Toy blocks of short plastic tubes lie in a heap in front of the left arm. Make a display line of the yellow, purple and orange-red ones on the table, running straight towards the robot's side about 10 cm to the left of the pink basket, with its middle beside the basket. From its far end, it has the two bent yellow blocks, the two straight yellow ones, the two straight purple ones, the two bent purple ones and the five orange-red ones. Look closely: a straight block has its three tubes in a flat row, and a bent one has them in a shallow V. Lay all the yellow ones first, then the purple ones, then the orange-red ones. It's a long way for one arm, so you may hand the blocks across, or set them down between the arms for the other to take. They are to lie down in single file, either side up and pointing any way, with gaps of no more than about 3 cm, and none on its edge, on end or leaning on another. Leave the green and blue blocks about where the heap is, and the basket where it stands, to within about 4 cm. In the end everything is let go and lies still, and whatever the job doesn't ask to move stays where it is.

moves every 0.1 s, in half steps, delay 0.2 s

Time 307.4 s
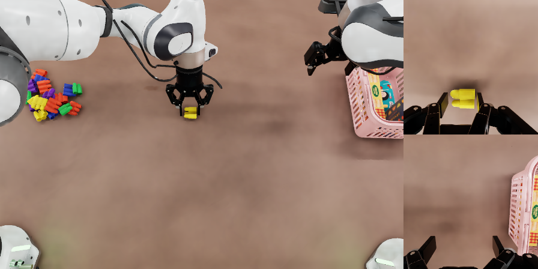C568 R581673363501600500600499500091e624557262 L491721357500592460600500500051e410603316

R448516498502500501473 L487440527
R433522497502500501492 L474424532499496502500
R425530500 L450432527501490503513
R424534502 L432446519501486503513
R424534507 L417466503500480504512
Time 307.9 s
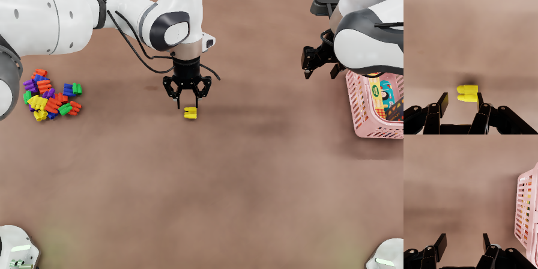C568 R572674361499600502600501501062e622558263 L487712363501593462600500503058e406598315

R426534512 L407480492502476505500
R424532516502500496500 L409486487503472503500
R426532516 L410488485503468503500
R428532517504500495500 L410486485505466504500
R428532517504500495500 L409484487505464503500
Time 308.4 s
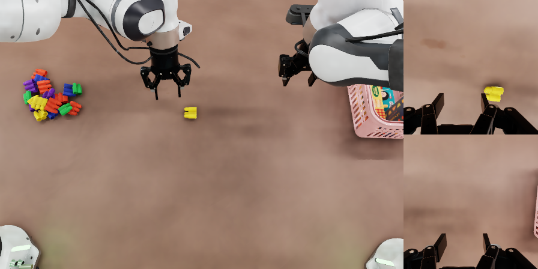C568 R559679359498600502600502501062e619559268 L470709364501594465599504515064e398587312

R428532517504500495500 L411484487507462503500
R428532517504500495500 L413482488507460503500
R427532519504500495500 L414482491507458503500
R425532518504500495500 L416482492507456503500
R425532518504500495500 L417482494508456502500
